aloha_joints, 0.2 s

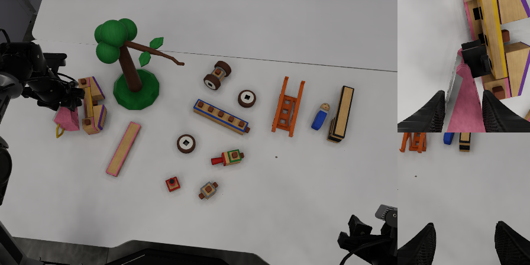R joints -5 43 -43 0 58 -1, 198 -323 262, 60 -4 -80, -9 -100 -1, 49. L joints 7 118 -94 0 69 3, 408 374 107, -2 -1 -100, 11 -99 1, 31. Camera 108 -23 870, 34 5 -94, 15 -99 0
[0.130, 2.062, -1.637, -0.005, 1.210, 0.050, 0.32, -0.093, 0.749, -0.742, 0.000, 1.014, -0.010, 0.49]

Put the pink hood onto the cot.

[0.122, 2.093, -1.629, -0.008, 1.162, 0.044, 0.28, -0.093, 0.749, -0.742, 0.000, 1.014, -0.010, 0.50]
